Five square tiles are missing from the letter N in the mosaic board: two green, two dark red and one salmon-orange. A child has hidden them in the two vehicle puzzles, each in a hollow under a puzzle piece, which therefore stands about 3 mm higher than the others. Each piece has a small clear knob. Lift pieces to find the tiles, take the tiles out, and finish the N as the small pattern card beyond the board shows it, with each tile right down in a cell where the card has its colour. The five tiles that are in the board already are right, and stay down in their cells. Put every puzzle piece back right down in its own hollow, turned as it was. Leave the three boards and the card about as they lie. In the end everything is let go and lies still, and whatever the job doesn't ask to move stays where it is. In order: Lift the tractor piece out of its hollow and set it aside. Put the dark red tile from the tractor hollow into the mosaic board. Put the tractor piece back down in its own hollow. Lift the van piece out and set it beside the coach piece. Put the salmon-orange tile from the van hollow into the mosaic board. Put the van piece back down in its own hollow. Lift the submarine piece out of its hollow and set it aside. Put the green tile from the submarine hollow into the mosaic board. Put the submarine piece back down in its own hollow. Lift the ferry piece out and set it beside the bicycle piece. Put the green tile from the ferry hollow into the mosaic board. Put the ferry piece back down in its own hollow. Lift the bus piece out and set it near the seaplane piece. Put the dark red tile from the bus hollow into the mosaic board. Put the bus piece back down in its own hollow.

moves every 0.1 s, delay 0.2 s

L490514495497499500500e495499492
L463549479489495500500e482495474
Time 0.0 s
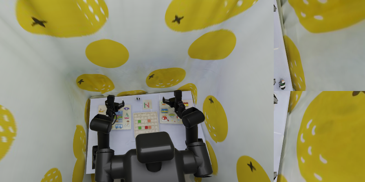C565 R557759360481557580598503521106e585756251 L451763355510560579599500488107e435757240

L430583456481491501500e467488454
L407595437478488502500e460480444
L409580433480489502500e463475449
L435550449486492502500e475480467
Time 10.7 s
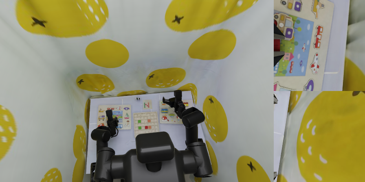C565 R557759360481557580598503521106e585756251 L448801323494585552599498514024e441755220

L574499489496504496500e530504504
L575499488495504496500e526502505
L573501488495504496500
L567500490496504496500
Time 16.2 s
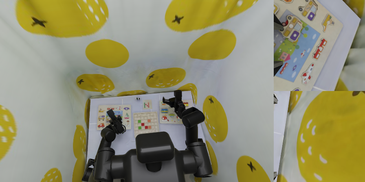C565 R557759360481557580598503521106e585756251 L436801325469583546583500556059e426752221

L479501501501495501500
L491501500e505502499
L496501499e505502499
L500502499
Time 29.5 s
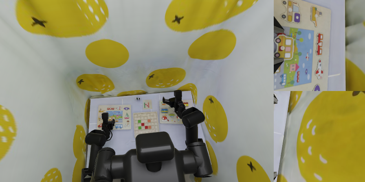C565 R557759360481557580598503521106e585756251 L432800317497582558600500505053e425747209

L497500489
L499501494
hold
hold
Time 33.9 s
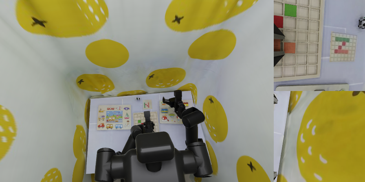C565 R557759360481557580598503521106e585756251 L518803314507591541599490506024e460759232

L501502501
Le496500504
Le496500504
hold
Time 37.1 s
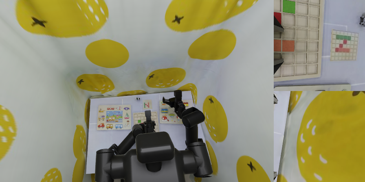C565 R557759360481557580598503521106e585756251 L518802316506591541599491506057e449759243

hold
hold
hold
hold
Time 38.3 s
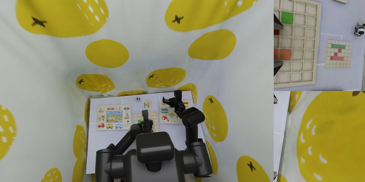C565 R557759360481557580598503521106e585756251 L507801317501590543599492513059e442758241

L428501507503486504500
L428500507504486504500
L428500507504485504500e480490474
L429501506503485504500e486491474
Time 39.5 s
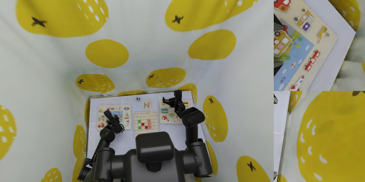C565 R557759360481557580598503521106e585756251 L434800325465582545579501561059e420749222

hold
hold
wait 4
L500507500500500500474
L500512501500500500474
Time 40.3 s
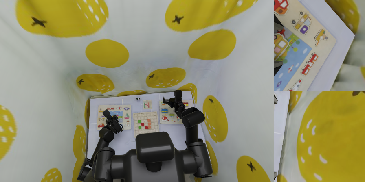C565 R557759360481557580598503521106e585756251 L433801325464582545579501561059e420749222

L501515500500500500470
L501513501500500499484
L500508500500499499485
L500503501500499500492e508504499
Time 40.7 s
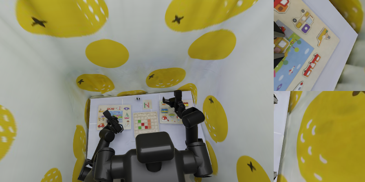C565 R557759360481557580598503521106e585756251 L433806325465582545579501561024e421750222

L501500501500500500485e507503499
L500500500500500500488
L499499500500500500493
L500500500
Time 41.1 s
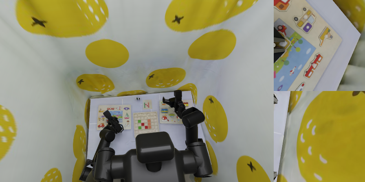C565 R557759360481557580598503521106e585756251 L433807325465582544579501561007e423751222

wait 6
L501494500500500500495
L500488500500500500495
L499481497501500500495
L497479493501500501505
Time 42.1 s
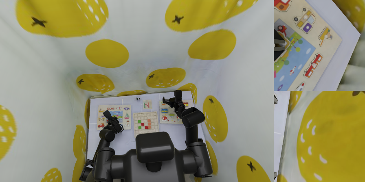C565 R557759360481557580598503521106e585756251 L434805325465583544579501561007e423750221

L495487483e501495482
L494494475e502492474
L493500468
L492500467499499499500
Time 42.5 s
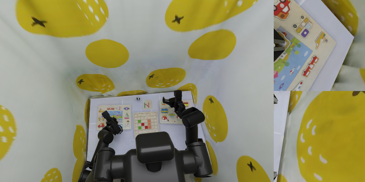C565 R557759360481557580598503521106e585756251 L432799319465582545579501561007e421748216

L493507474
L496514483
L498516491
L500516495
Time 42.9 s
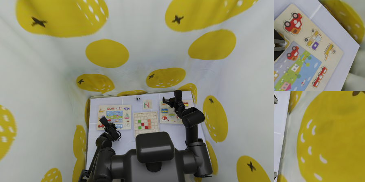C565 R557759360481557580598503521106e585756251 L429802310465582545579500561007e421744207

L501509499e508503498
L501503499e506503498
hold
hold
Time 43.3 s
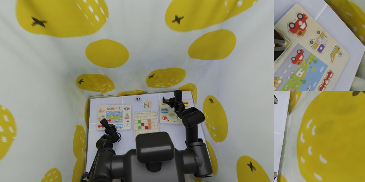C565 R557759360481557580598503521106e585756251 L430805309465583544579501561007e422744205

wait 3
L500502500
L500503499
L500504499
L501504499
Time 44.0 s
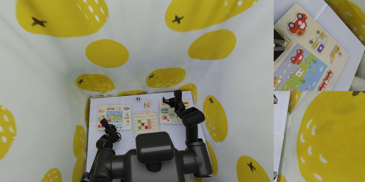C565 R557759360481557580598503521106e585756251 L429806309465582545579500561007e423744205

L501503499
L500503500
L500503501
L500503501
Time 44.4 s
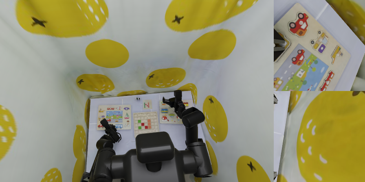C565 R557759360481557580598503521106e585756251 L430807309465582544579500561007e423744205

L500502501
hold
hold
hold
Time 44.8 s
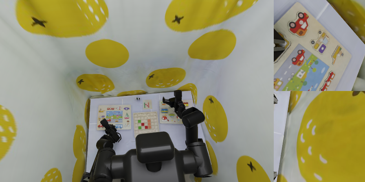C565 R557759360481557580598503521106e585756251 L429807309465582544579501561007e423744205

L501500501500500500515
L501500500500500500515
L500500500500500500512
L500499500
L500493500500500500511
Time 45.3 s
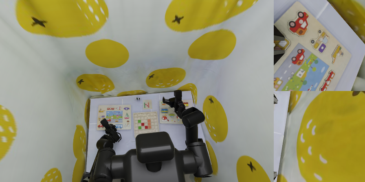C565 R557759360481557580598503521106e585756251 L430807309465582544579500561021e423744206

L500487500500500500510
L499479496500500501526
L499474492500500501521
L500475483500501500535
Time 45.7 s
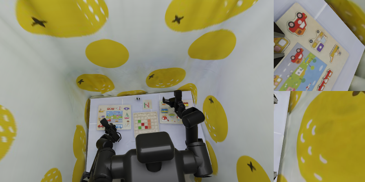C565 R557759360481557580598503521106e585756251 L430803309465582544579500561036e422743204

L500477475500501500524
L500484475499500500524e503485476
L500489482499499500512e507490482
L499495491500499500507
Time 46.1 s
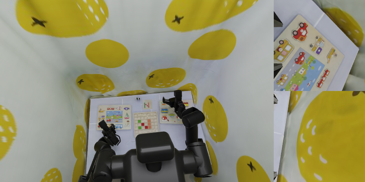C565 R557759360481557580598503521106e585756251 L430793301466583545579500561075e421738198

L499498496
hold
hold
hold
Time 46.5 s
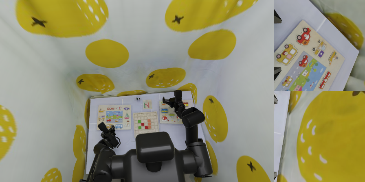C565 R557759360481557580598503521106e585756250 L430792299465583545579500561079e422737195

R506508497498501500500e502500494
R522528487495503500500e507499479
R544552473490506500500e513496459
R563572456485508499500e518491445
R575577442483509497500e521484438
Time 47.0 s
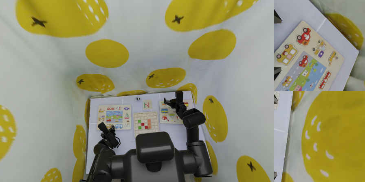C565 R568772354484564575599505516106e589754240 L430792299465582545579500561079e422736195

R578572431483508496500e522478437
R573558430485506495500e519474443
R561542438488505494500e515475455
R539525459492503496500e510482472
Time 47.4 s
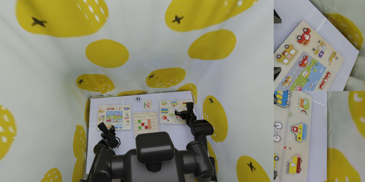C565 R594795332493577563600503507106e595749223 L430792299465582545579500561079e422736195

R517511481496501498500e505492488
R505502496
hold
hold
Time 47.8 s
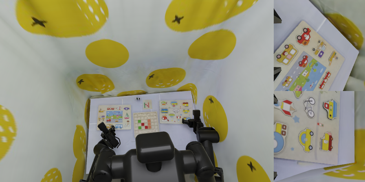C565 R604801322498582558600499504106e599744213 L430792299465582545579500561079e422736195

hold
R500501500500500500483
R500502499500500500483
R500503499500500500466
R499505498500500501475
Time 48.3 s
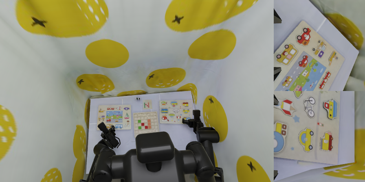C565 R604801323498581558600499504094e599744213 L430792299465582545579500561079e422736195

R499505498500500501464
R499505498500500500475
R498506498500500500464
R498508498499500500476
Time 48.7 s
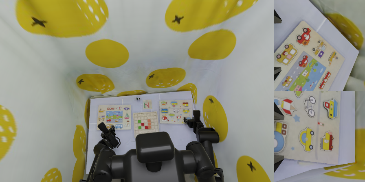C565 R604802322498581559600499505053e599743213 L430792299465582545579500561079e422736195

R499510498499500500477e505497499
R500510500500500500488e505497499
R500508498500500500487
R499505498499500500492
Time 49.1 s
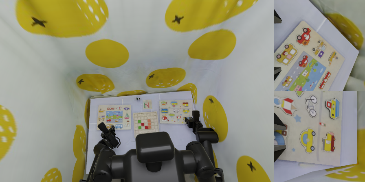C565 R604805322498581559600499505023e599743213 L430792299465582545579500561079e422736195

R500502499499500500485
R500501500500500500488
R500501500500500500493
hold
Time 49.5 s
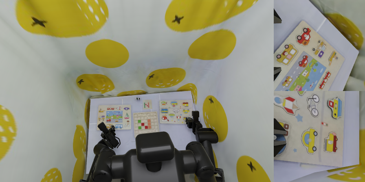C565 R604806322498581558600499505007e600743213 L430792299465582545579500561079e422736195

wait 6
R500494499500500500495
R500488499500500500495
R502480497501500500495
R503477493501500500505
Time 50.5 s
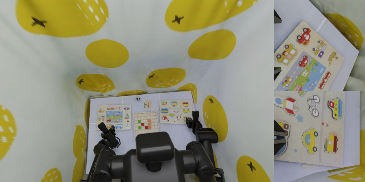C565 R603804321498582557600499505007e600742212 L430792299465582545579500561079e422736195

R506485482
R508493474
R509499467
R510499465
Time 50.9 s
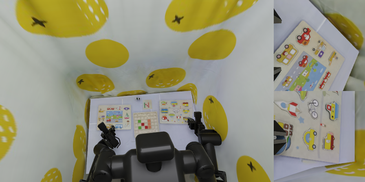C565 R605799314497581558600500505007e599737205 L430792299465582545579500561079e422736195

R508507472
R507514480e503483484
R502517490e505490494
R501516495
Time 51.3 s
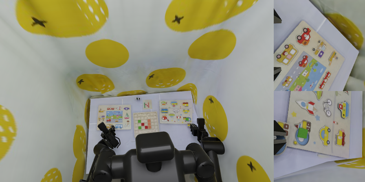C565 R608801305498581559600499505007e599732197 L430792299465582545579500561079e422736195

R499509499
R500502501
R500498502
R501498502
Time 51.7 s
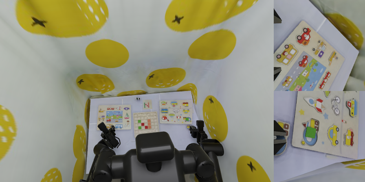C565 R608806303497582558600500505007e600730196 L430792299465582545579500561079e422736195

R501498502
R500498502
R500499502
R501499502
R501498501
R500498501
R500498502
R500498502
R500498502
R500498502
R500498502
R500498501
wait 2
R501502500
R501505500
R500507499
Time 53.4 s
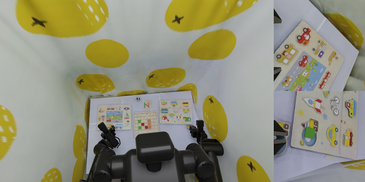C565 R608806304498581558600499505007e600731196 L430792299465582545579500561079e422736195

R500507500
R500505500
R500503500
R499501500500500500515e506496501
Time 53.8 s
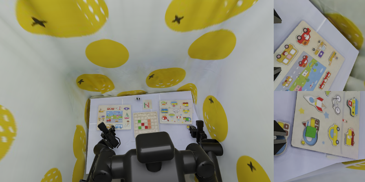C565 R608808304498581558600499505007e600731197 L430792299465582545579500561079e422736195

R499501500500500500515e507496501
R500501498499500500512
R500500498
R500494499500500501508
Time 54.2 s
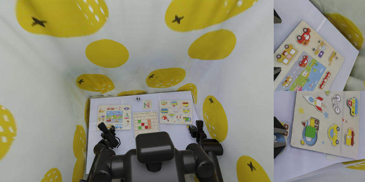C565 R608808304498581558600499505020e601730197 L430792299465582545579500561079e422736195

R500488500500500500508
R499483504500500500518
R498479509500500500514
R497485520501500500516
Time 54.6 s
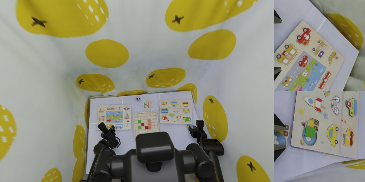C565 R608804304498582558600500505031e602730198 L430792299465582545579500561079e422736195

R496492529501500500510
R492498537501500500515
R490499542501499500511
R490499534501499501510
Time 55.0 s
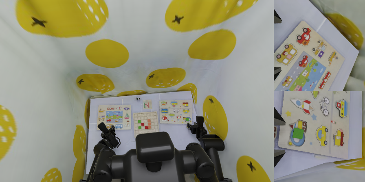C565 R607800314499582558600499504049e603735204 L430792299465582545579500561079e422736195

R494498523501500501505
R497500510
R499500504
hold
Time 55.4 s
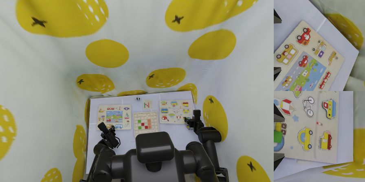C565 R604800324498581559600499504058e604741213 L430792299465582545579500561079e422736195

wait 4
R499504500501503500493
R500508500502506500493
R500514499503510500480
R501517499504513500484
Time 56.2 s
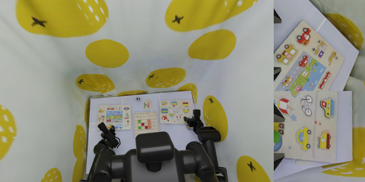C565 R604802324500580560600499500054e601742213 L430792299465582545579500561079e422736195

R498518498502509501485
R498515499501504501493
R500507500e504498500
R500503499e505497500
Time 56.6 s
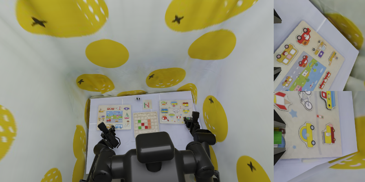C565 R604808323508578562599500488035e594745211 L430792299465582545579500561079e422736195

R501501499499500499483
R501501499499500500483
R499501499500500500488
R499501499500500500494
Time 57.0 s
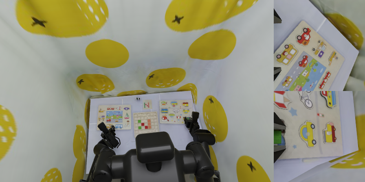C565 R604808324508578562599499488023e595744211 L430792299465582545579500561079e422736195

R500501499500500500494
R500501499500500500494
R500501499500500500504
hold
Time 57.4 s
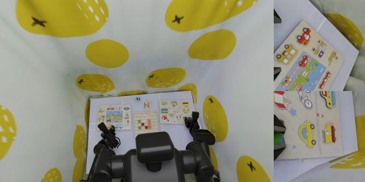C565 R604808324508578562599500488023e595744211 L430792299465582545579500561079e422736195

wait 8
R500495499
R500488499
R497479501
R495473503
R484480502500499500500e502500502
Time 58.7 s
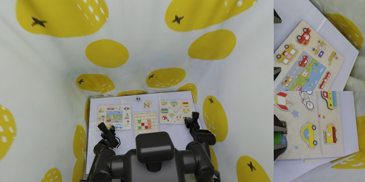C565 R603805322508579561599500488023e595744211 L430792299465582545579500561079e422736195

R475489502499499501500e501501503
R458495501498498501500
R445496500498497502500
R432495500498496503500
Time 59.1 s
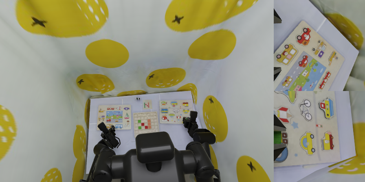C565 R594801321508581558599499488023e592745211 L430792299465582545579500561079e422736195

R429495500498496503500
R426495500498496503500e479511512
R427495499498497503500e480510513
R428497499497496503500
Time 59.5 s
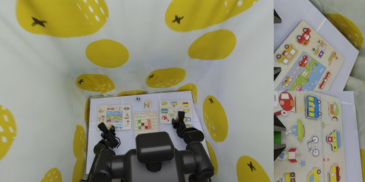C565 R564801319502584554600502493023e580751215 L430792299465582545579500561079e422736195

R426497498497496504500
R427496499497496504500
R427497497497496503500e480508520
R427497498497496503500
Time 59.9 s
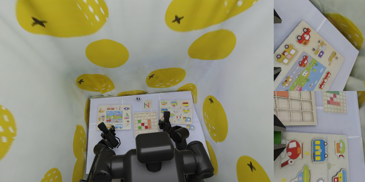C565 R539801316497587549600505497023e571754220 L430792299465582545579500561079e422736195

R428498497497496503500
R434497499497497503500
R441498499497497502500e496507535
R457499500499497501500
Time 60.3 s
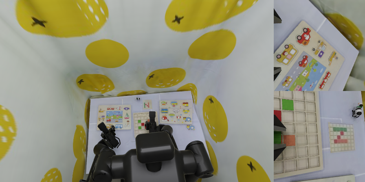C565 R511801314492590544600508500023e565756228 L430792299465582545579500561079e422736195

R469501501500497500500
R483506502e505502517
R491509503e512502516
R500507503
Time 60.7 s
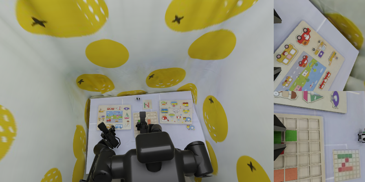C565 R497802313489590542599510503023e563758236 L430792299465582545579500561079e422736195

R500501502
R500498502
R500498502
R500498503
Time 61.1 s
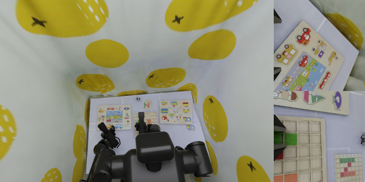C565 R497805313490590542600509504023e565758239 L430792299465582545579500561079e422736195

R501498503
R501498503
R501498503
R501498503
R501498503
R500498502
R500499502
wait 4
R501503499
R501506498
R502509498
R500508498e514500511
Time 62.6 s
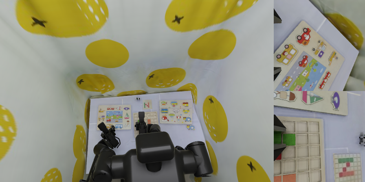C565 R497805314490590543599510503023e567758240 L430792299465582545579500561079e422736195

R501505499e517500515
R503502501
R502500501
R502500501
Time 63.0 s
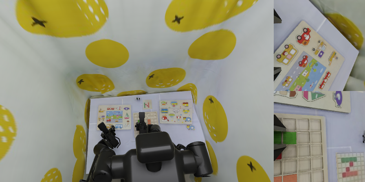C565 R497807314490590542599510503023e570758243 L430792299465582545579500561079e422736195

Re507500509
Re507500508
hold
hold
